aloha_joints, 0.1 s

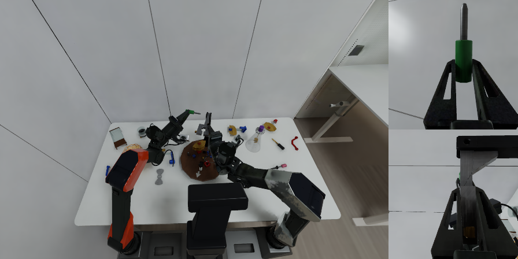R joints 54 100 -62 -40 -41 88, 363 -43 273, 98 21 -1, -1 0 -100, 14. L joints -25 121 -68 -75 -24 94, 465 47 270, 61 -72 33, 35 -13 -93, 16. Camera -75 21 831, 62 0 -79, -3 -100 -2
[-0.437, 2.107, -1.179, -1.315, -0.414, 1.636, 0.17, 0.938, 1.749, -1.084, -0.706, -0.721, 1.544, 0.15]

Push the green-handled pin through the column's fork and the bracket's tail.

[-0.464, 2.117, -1.187, -1.309, -0.383, 1.635, 0.00, 0.935, 1.755, -1.089, -0.709, -0.722, 1.544, 0.00]
